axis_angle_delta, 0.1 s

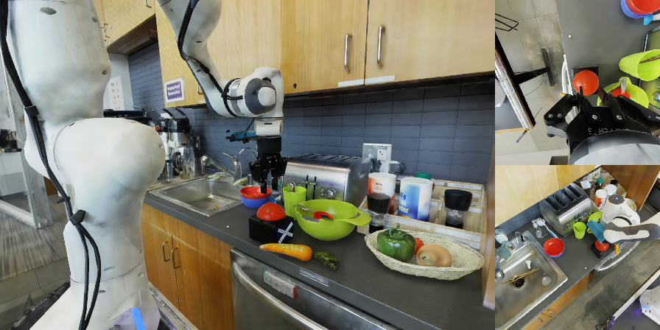R 453 -6 166, 2 2 -100, 98 -19 1, 42. Camera -118 -438 382, 73 66 -19, 67 -74 -4

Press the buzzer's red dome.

position: -1.4 -0.4 2.4; rotation: -0.80 0.56 -0.24 1.6; gripper: 7.4
